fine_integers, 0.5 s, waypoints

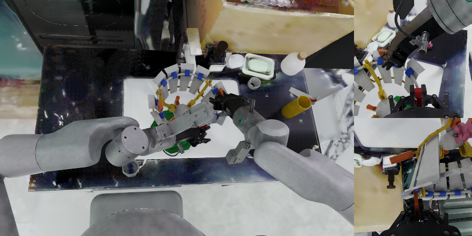R 419 -228 212, 70 11 -71, -15 99 1, 6. L 332 -173 205, 33 -79 -51, -92 -38 0, 12. Camera 138 10 881, 30 -15 -94, -5 -99 15
41949,-22820,21195,-1709,23516,843,604,33220,-17265,20454,19418,-13051,11067,1204

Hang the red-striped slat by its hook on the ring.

41955,-22887,21192,-1724,23487,814,2104,32964,-17317,20448,19373,-13067,11011,2704
